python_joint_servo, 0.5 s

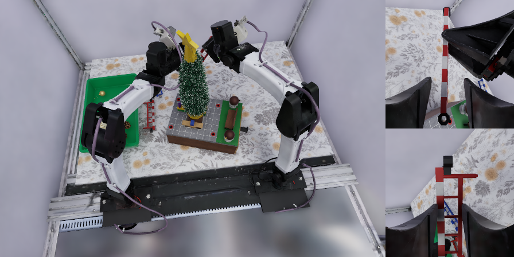R joints 27 108 101 -24 22 65, 509 -83 260, 88 2 -48, -36 -62 -70, 35. L joints -28 107 82 15 22 -39, 459 -26 256, 64 -76 -15, -50 -56 66, 47. Camera -167 44 881, 46 -3 -89, -11 -99 -2
right.servo_j([0.466, 1.888, 1.758, -0.416, 0.389, 1.141])
right.gripper.move(0.035)
left.servo_j([-0.488, 1.871, 1.430, 0.270, 0.385, -0.672])
left.gripper.move(0.047)

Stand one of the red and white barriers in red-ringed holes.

right.gripper.move(0.000)
left.servo_j([-0.483, 1.873, 1.429, 0.265, 0.381, -0.674])
